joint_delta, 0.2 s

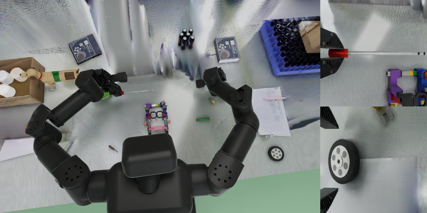R joints -78 -40 117 -64 6 37 62, 526 -468 21, 1 -50 -87, 100 1 0, 104. L joints -63 48 -71 -101 2 49 -71, 480 186 120, 1 -26 -97, -100 -5 1, 18. Camera 43 -41 1224, 30 -1 -96, -4 -100 -1

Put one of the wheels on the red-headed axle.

R524515494549491474481499 L500500500500500500500482
